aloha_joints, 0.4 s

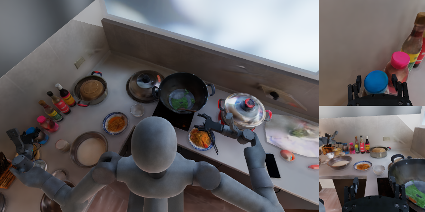R joints -67 65 58 -117 77 -5 66, 294 -216 294, 30 95 0, 95 -30 0, 70. L joints 38 42 -73 -75 -37 25 -36, 211 813 150, 81 47 -34, 50 -87 -1, 69. Camera -130 -17 1145, 51 3 -86, 7 -100 1
[0.664, 0.732, -1.266, -1.303, -0.644, 0.442, -0.630, 0.98, -1.167, 1.128, 1.009, -2.049, 1.352, -0.083, 1.156, 0.99]

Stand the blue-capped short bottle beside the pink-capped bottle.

[0.741, 0.660, -1.388, -1.458, -0.655, 0.527, -0.639, 0.99, -1.167, 1.128, 1.009, -2.049, 1.352, -0.083, 1.156, 1.00]
